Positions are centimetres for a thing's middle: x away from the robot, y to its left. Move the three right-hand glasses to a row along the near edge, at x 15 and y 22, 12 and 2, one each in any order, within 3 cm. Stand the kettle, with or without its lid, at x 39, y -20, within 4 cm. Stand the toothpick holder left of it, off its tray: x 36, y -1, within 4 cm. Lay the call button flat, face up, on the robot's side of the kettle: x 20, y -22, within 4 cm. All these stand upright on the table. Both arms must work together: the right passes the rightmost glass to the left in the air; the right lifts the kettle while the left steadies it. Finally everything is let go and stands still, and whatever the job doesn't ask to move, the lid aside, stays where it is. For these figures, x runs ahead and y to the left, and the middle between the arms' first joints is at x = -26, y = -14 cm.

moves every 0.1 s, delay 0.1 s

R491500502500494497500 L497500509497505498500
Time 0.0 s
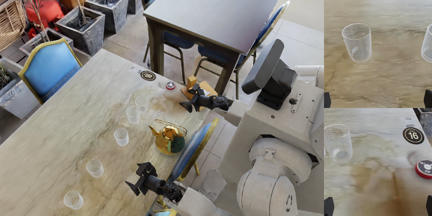C557 R529775450421538549552500585089e661765365 L466774346421536549553502584089e601763265

R482500504500489495500 L493499517494509496500
R474497509501484493500 L486494525492513496500
R472496511501483493500 L482491526491514497500
R471496512501483493500 L483492527490514497500
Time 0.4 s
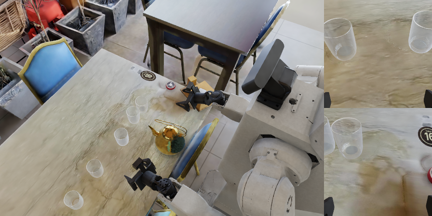C557 R520776452417546532535496594089e658767381 L464776355434548558567504574089e588766263

R471497511501483492500 L483494527490514496500
R471497511501483492500 L483493527491514496500
R471496512501483493500 L481492526491513496500
R472496513501483493500 L481492525491513496500
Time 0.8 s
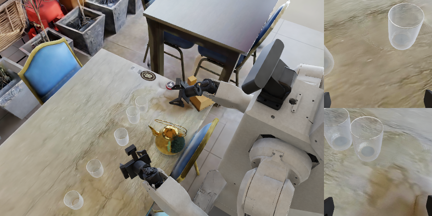C557 R508776454417555511509494599089e652766406 L460776366451562561581507558089e564768260

R472497513501483492500 L483493527491514496500
R472496514501484492500 L481492527490515496500e361440449
R471496514501483492500e470476566 L480495528487517495500e346422453
R470496514501482492500e466472565 L478499531483521492500e335407466
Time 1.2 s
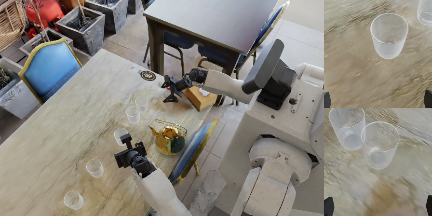C557 R498776456424564492485495599089e642761429 L459775376464567565589505545089e540763256

R468496516501481491500e460469564 L470498532481523491500e328394482
R467497516501482491500e456469556 L464500529479522491500e334389496
R468497514501483492500e456471549 L461504526478522491500e342387505
R470497513501484493500e458473541 L460508522477521491500e353387511
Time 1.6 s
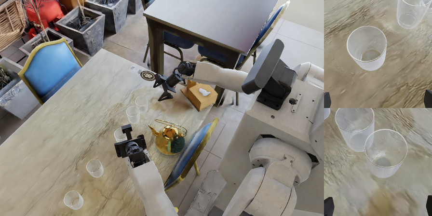C557 R490777457433570478467498594089e631754444 L460773387476571566595503531089e520755254

R476497513501488495500e466479530 L458508514478518492500e366391512
R481498511501492497500e474485520 L456510509479515493500e379396512
R485499508501496499500 L454511504480512494500e391402512
R491503502 L454511500482509495500e404408511
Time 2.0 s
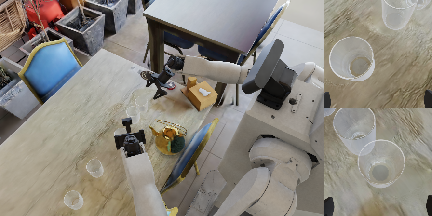C557 R482777461439574472456499590089e622749452 L460775393485576563598502521089e504746257

R494506496 L454511497484507496500e415414511
R495508496499499499500 L455511495485505497500e425421510
R493506495499498499500 L457510494487504498500e435428510
R492503496 L459509494489502498500e444436510
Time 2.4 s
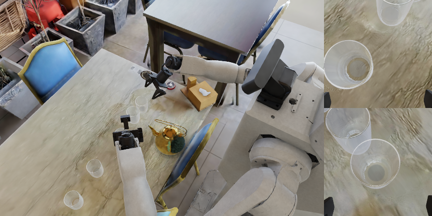C557 R481780460441575470455500589089e619748453 L458778395492581558599500514089e492736259

R494500499 L463505493491501499500e456446507
R498500499 L467502493494500500500e466457505
R500501498 L471498494496499501500e476468503
R499501498 L477494496e485479501
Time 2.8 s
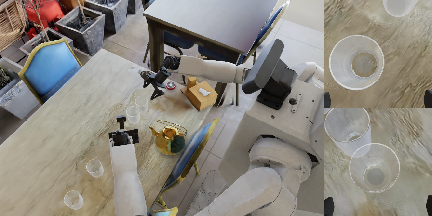C557 R480780460441575470455500589089e618748453 L452782394495585552599498512089e483726261

R499501498 L485491499
R500501498 L495493502
R500501498
hold
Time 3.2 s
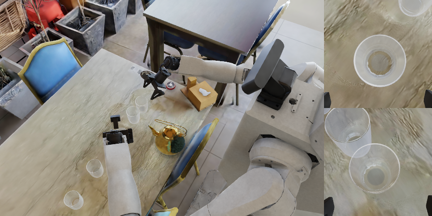C557 R480780460441575470455500589089e618748453 L448779394493585552599500513089e480722261

hold
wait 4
R495507497 L499508505
R490513494 L499515510
R486519490 L499523514
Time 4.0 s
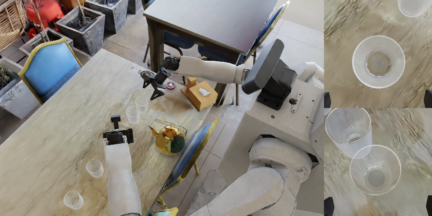C557 R478783459441575469454500589089e616749452 L447782394492585552599500514089e480723262

R484518489 L501524518e495502520
R488509494 L502515513e493495514
R489507497 L497509510
R490509497 L490501514
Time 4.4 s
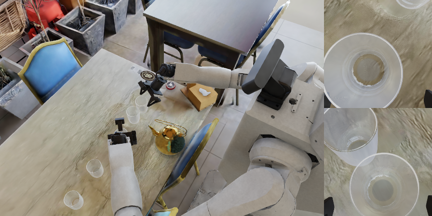C557 R474789454441574468453501588089e612751448 L450792399495585552599498513089e479724268

R490509498 L491506512
R493507498 L498507510e495496511
R493505496 L501507508e493493510
R494503498 L497502507
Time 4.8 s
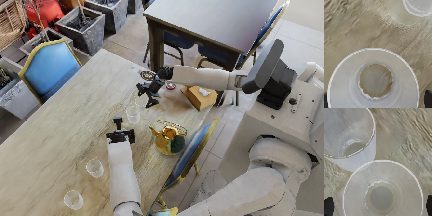C557 R471792453442575469454501589089e609752447 L450797401495586551599498513089e478724271

R494504500 L491497509
R495504499 L494499508
R495504499 L498503507
R495503498 L498503507e494494508
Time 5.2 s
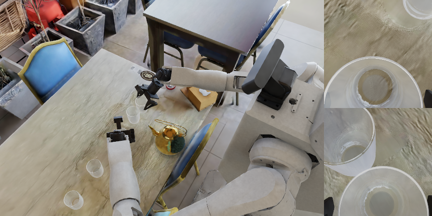C557 R469794452441575469454501589089e608752446 L447797404493585552599499514089e477723273

R496502500501500500460 L498502504500500500460e494493506
R498500501501500501460 L496497503500500500460
R499498502501500501466 L494492504501500501466
R499499502500500500474 L495493504501500501477
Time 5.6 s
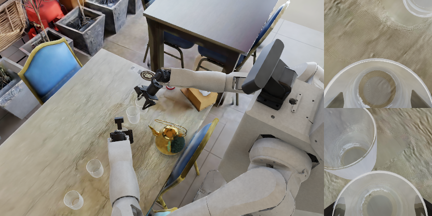C557 R469795452441575469454500589067e607753445 L448799403494586551599499514064e477723274

R499499502500500500474 L497494503501500501477
R500499502500500500474 L496494503501500501477
L497495503
L498497502
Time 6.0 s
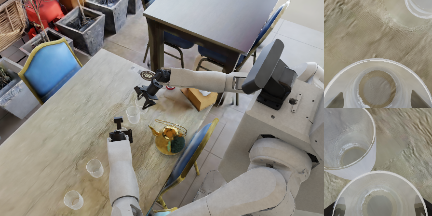C557 R469795452441575469454500589067e607753445 L447798404493585552599499514064e476722274

L499499501
hold
hold
R501485499 L502488498
R503472498 L504476496
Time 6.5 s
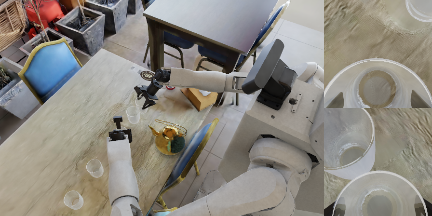C557 R469795452441575470454500589067e607752446 L448797404493585552599500514064e476722273

R504461497 L509474492500501500490
R505458501 L506480485
R505462503 L508489481499501500490e496484481
R505463501 L513497479e496484481
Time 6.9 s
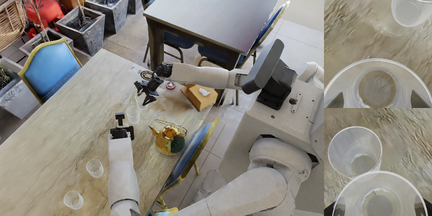C557 R470780451441575470454500589067e609750449 L452789401494585552599500512064e475718269

R506463498 L513498480500502500490
R506463499 L510496482
R507462499 L513500480500502500490
R509462499 L516504478
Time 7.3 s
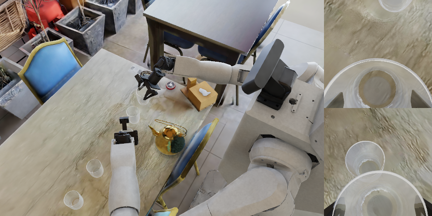C557 R473766450441575469454500589067e611747453 L457786395495584553600500509064e475714262

R509465498 L515505479499502500490
R513468497500498500490 L520507475499502500490e502489480
R517470496 L522505473499503500490e503487477
R523474492500496500490 L523501471499503499490
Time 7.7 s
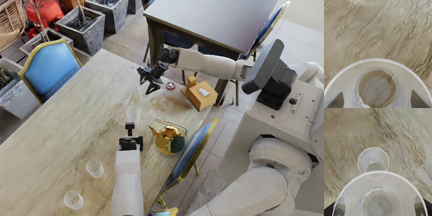C557 R478753448442575468452501588067e613744457 L467790386498585552600499505064e477712254

R526479489501495501490 L517496474500502500490
R516491478500490500490 L519501472500502500490
R504502468500487499490e497489510 L522505470499503500490
R491504467500486499490e484490508 L525507468499503500490
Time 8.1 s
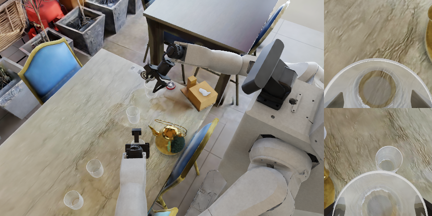C557 R484750441447575461441501581067e616740461 L473787378499585553600500501064e479708245

R485499469500486501490 L525505469499503499490
R480496474500488502490 L523507470
R479500474501489501490 L522509471499502500490
R479502470500488501490 L519519477
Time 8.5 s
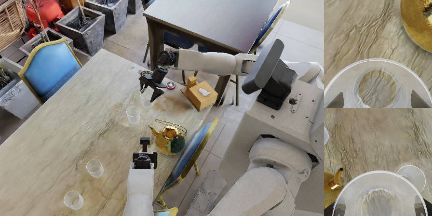C557 R478751429455576453427499569067e608738462 L482789368501585553600501497064e483706237

R479502470499488501490 L515527482
R486499482499492501490 L507521488
R488498486500494501490 L505512494
R488501485500494500490 L503507498
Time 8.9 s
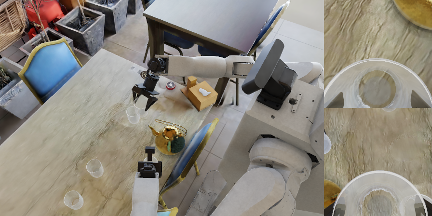C557 R473752418461574446418500558067e598738460 L486797362502585552600499497064e486706234

R487502486500494500490 L501505500e504507499
R490500487500495501490 L502505499e505507498
R493499487499495500490 L505507497
R494500491499496500490 L506509495
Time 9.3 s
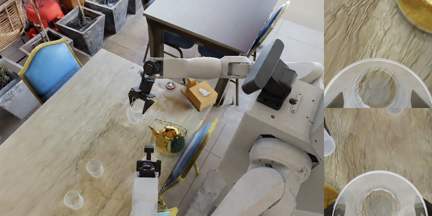C557 R470754413466575443414500551067e593737459 L485797363500585553600501497064e486707234

R493500494 L504506497
R495500493500498500490 L502504499
R495500492500497500490 L503504499
R494499492500497501490 L503504499
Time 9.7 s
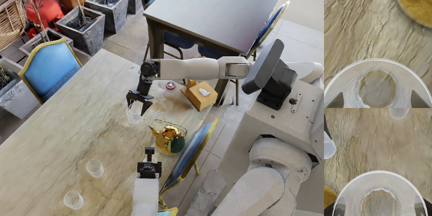C557 R467755412468575443413500549067e590737458 L485798363501585553600501497064e487708234

R495499492500497500490 L503504498
R497500495 L503504498
R498498499 L503503498
R499498500 L503503498
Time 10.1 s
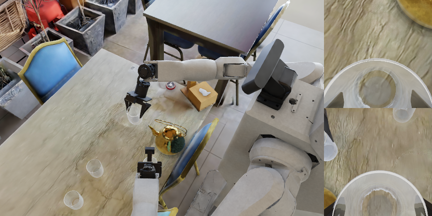C557 R466755409469575442411500546067e588736457 L485798363501585553600501497064e487708234

L502502498
L502501499
hold
hold
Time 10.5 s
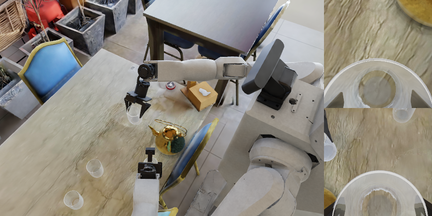C557 R466755410469575442411500546067e588736457 L486799362501585552600500497064e487708234

hold
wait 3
L500500500500500500526
L500500500500501500526
L500501500500500500521
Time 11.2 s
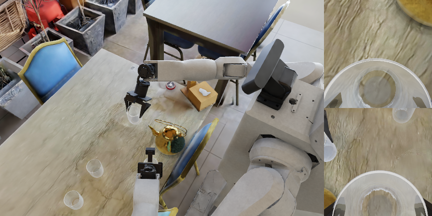C557 R466755410469575442411500546067e588736457 L486799362502585552600500496085e487708234

hold
hold
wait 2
L500487498
L500474495
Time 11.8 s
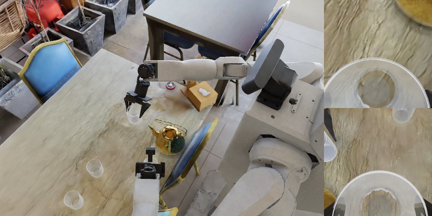C557 R466755410469575442411500546067e588736457 L487798363502585552600500496088e487707233

L496461497502501499500
L487455497503502500500
L480461506507504500500
L479469513510505499500
